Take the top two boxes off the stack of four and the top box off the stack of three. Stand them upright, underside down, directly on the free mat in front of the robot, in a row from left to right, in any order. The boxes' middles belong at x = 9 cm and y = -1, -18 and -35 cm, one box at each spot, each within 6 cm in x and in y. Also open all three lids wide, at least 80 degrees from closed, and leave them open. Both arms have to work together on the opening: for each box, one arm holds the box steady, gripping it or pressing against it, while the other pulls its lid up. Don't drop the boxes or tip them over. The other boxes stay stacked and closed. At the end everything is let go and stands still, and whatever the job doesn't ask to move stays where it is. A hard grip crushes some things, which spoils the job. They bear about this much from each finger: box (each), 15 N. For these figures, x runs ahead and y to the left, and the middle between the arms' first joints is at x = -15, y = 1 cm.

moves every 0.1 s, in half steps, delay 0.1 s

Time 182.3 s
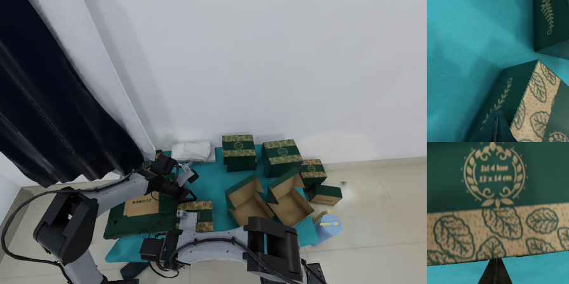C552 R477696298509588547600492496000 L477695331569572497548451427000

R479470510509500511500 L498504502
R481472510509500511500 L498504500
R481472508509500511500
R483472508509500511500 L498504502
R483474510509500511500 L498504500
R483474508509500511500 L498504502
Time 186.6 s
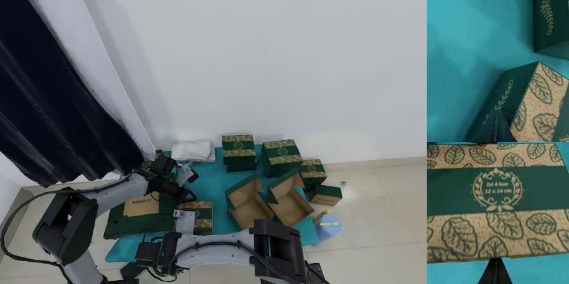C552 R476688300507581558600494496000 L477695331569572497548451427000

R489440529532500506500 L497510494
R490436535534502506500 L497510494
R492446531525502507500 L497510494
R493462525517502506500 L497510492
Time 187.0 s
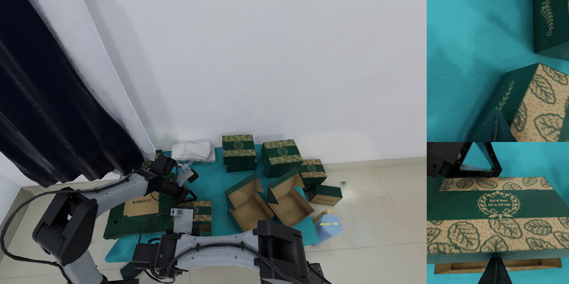C552 R475679305506571571600496496000 L477695331569572498548451427000

R495484511506502503500 L497510494
R496502500 L496510496
R497512494492500501500 L496510496
R495518489490500501500 L496510498
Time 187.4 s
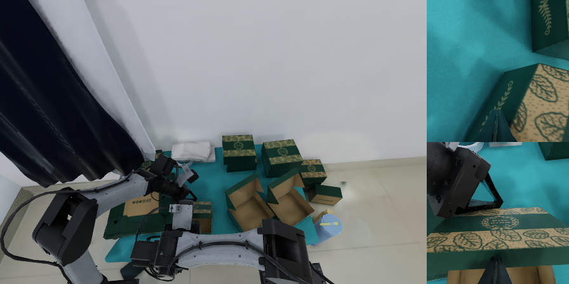C552 R474674308506565576600497495000 L478695331570572497547451427000

R495522487488498501500 L496510498
R496524485486498500500 L496510498
R498524486486498500500 L496510498
R498524486486498500500 L496510498
R498522486486498500500 L496510498
R498524486486498500500 L496510498
R498524486486498500500 L496510498
R498524486486498500500 L496510498
R498524486486498498500 L496510498
R498524486486498498500 L498508504
R498524486486498500500 L499506510
R498524486486498500500 L503502523
R498524486486498498500 L506500535
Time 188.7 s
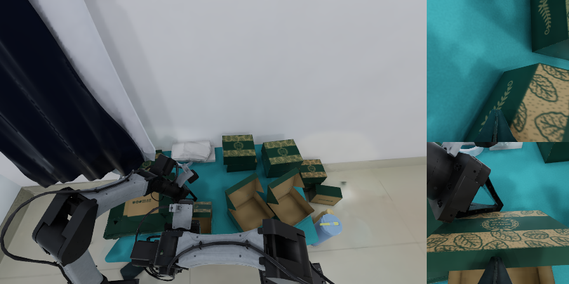C552 R474674308505564577600498495000 L477695330569572496548450428000

R498524486486498498500 L507490543
R498524484486498498500 L506480551506498501500
R498516484488498497500 L496464550512492503500
R500506486490498497500 L488450551516486504500
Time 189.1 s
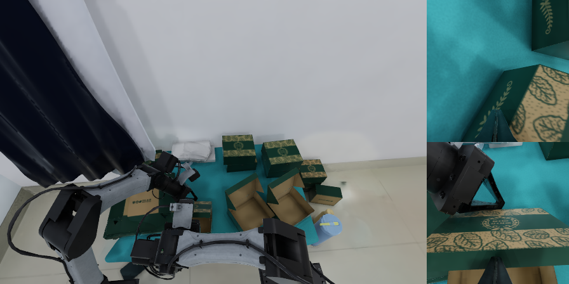C552 R474675308505567574600499494000 L478694331567573491549447431000

R499494488494498497500 L476436550519478508500
R497482490 L466420548523470513500
R498478486498496500500 L451422543525468513500
R492476479498494502500 L437436537525468513500
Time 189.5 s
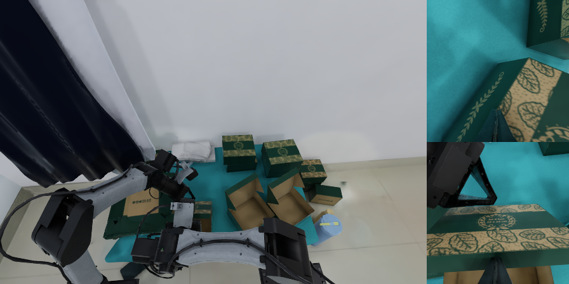C552 R475675308507568573600497493000 L475687329565576495555448434000

R495480471498492502500 L421464521521468511500
R494480465498490504500 L414480516519470508500
R495486461499490506500 L410486526523466497500
R495490459499490506500 L421484537528466487500
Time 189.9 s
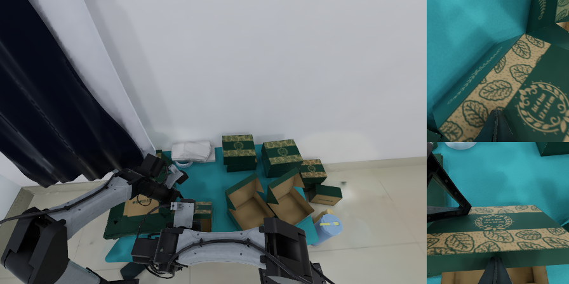C552 R476674307507568573600495495000 L466686323564577502562450440000

R500492464499492506500 L439484537524472487500
R504498466500494504500 L449482536520476484500
R504502468 L455482539520478484500
R502502468500496504500 L455480539520476484500
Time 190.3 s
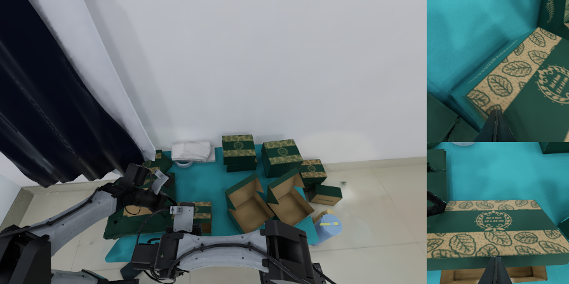C552 R476675304506568573600495496000 L458688322570570512563446444000

R502500470499496506500 L461478538520478486500
R501498472499496506500 L465476540518480488500
R501500472 L467476540517482490500
R501498472500496504500 L467476542519482490500
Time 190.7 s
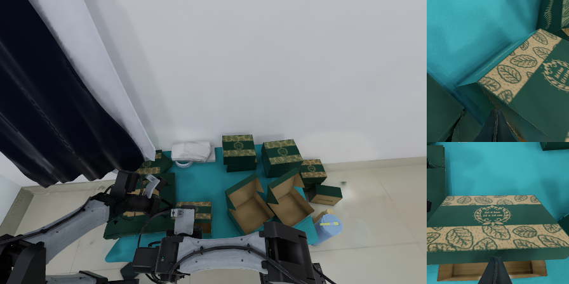C552 R476676303506568573600495496000 L455688321575564517561442447000

R501498472500496504500 L465478540521480490500
R501498472500496504500 L465478540519482492500
R501498474 L471476541516484498500
R501498476 L477474546516486500500
